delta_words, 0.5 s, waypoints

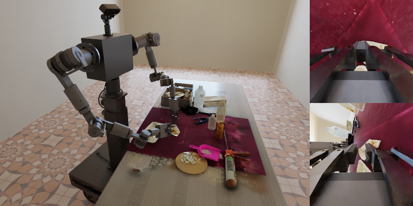R 131 831 1265, 55 38 74, 4 88 -48, 20. L 170 872 1430, 10 97 -22, 40 -24 -89, 0. Base. Camera 910, 0 44 90, 100 0 0

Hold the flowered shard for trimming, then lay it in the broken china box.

R down 6 tipaway 0 open 1 L down 6 away 2 tipaway 0 B500500500
